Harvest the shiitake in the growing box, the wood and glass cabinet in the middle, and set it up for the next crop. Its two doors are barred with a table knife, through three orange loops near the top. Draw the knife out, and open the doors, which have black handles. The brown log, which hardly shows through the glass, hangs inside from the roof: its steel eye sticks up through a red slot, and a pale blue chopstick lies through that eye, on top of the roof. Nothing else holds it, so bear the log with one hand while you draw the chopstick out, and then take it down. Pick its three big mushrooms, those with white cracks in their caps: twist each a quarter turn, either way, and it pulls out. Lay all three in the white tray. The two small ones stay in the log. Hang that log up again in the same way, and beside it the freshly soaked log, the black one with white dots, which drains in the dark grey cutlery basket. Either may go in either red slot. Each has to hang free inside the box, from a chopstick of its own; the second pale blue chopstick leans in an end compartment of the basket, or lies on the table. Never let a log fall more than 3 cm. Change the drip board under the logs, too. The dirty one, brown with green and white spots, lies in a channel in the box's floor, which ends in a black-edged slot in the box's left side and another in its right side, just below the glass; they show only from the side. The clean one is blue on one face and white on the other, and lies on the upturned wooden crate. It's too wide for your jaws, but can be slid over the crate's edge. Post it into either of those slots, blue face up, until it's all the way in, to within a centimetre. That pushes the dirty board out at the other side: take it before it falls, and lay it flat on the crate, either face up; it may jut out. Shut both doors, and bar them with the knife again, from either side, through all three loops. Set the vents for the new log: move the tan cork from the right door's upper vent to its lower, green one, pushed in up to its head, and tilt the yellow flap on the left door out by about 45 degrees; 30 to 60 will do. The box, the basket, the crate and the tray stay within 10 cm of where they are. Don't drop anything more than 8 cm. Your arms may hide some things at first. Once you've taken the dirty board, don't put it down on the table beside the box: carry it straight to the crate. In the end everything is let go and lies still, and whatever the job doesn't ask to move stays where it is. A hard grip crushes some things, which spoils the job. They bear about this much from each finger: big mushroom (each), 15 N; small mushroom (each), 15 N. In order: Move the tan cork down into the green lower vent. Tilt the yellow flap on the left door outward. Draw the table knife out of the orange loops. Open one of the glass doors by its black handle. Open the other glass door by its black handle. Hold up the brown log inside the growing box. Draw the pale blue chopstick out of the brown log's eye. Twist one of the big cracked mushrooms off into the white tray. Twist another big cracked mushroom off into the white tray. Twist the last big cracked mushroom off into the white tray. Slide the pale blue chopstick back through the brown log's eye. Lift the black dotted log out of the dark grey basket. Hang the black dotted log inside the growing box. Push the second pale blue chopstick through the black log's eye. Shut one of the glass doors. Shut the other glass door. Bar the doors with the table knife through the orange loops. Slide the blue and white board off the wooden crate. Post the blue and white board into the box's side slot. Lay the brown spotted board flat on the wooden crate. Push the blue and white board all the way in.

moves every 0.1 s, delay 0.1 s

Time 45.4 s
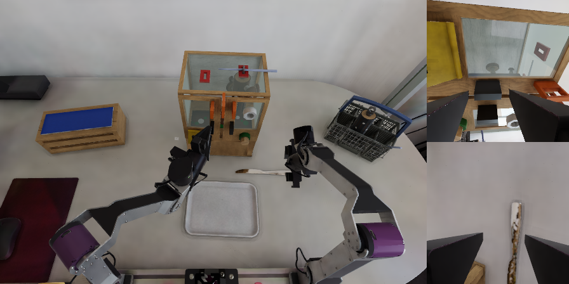C558 R570693344498594535498535406055 L499650355539499592499400499056

R472477501518495502500 L502501513
R472476501519495502500 L500501506
R473477500519495501500 L499501503
R473477500519496501500 L499500502
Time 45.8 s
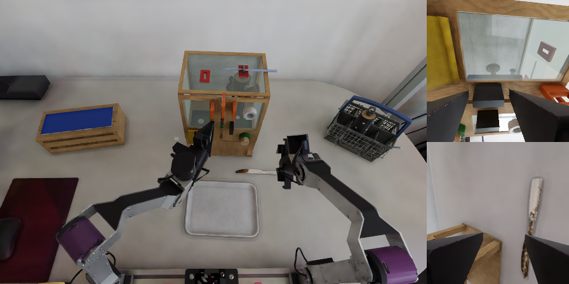C558 R559685346492582557502557418055 L500650358539499592499400499056

R473477500518496502500 L499501502
R473478499518495502500 L499501502
R473478500518496502500 L498501502
R473478500518496502500 L498500501
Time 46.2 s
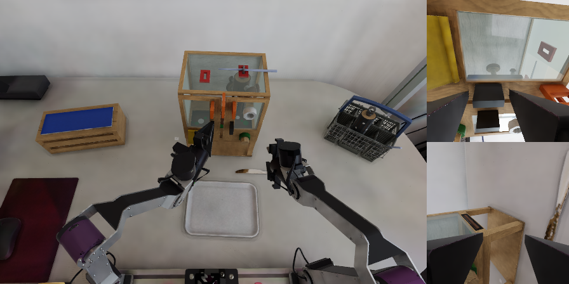C558 R548675347486564575504577436055 L501650358539499592499400499056

R473478500518496502500 L499500501
R473478500518496501500 L499500502
R473479500518495501500 L498500502
R472480500518495501500 L498500501
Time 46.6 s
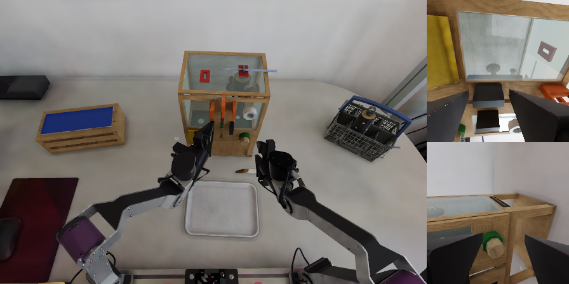C558 R537665348479541589503591458055 L501650358539499592499400499056

R473481500518496501500 L498500501
R473483500517496501500 L499500502
R473484501517496501500 L499500502
R474485502516496501500 L498500501
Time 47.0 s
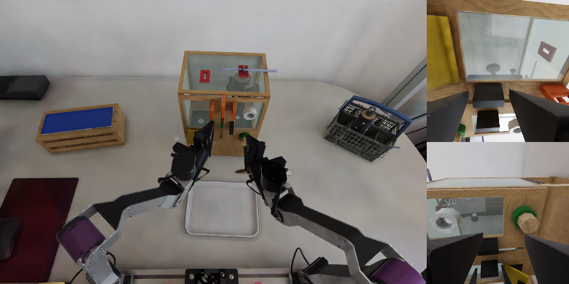C558 R526655349473515595500599485055 L501650358539499592499400499056

R483494501509498500500 L498500501
R489499508504499499500 L498500502
R490498513504499499500 L499500502
R491496514504500499500 L498500502
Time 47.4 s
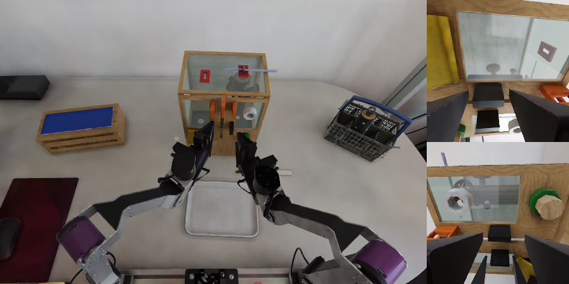C558 R520652350469502595499600497055 L501650358539499592499400499056

R493499510 L498500501
R496500509 L498500501
R497500509 L499500502
R498500509 L499500502
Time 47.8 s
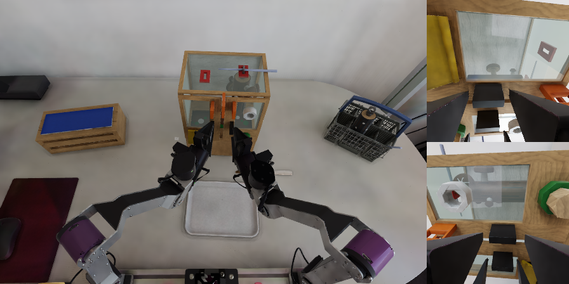C558 R517651354469500595499600500055 L501650358539499592499400499056

R497501508 L498500501
R497501508 L498500501
R497502508 L498500502
R499501506 L499500502
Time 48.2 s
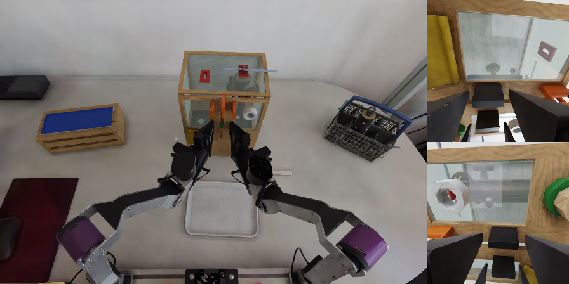C558 R516651357469499595499600500055 L501650358539499592499400499056

R499501503 L498500501
L498500501
L498501501
R500502500 L499500502
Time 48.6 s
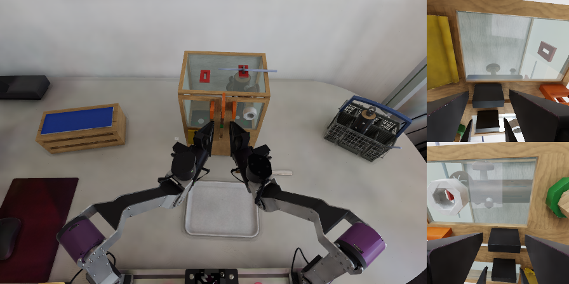C558 R516650358470499595499600500055 L501650358539499592499400499056

R500502500 L499500502
L498500501
L498500501
L498500502
L499500502
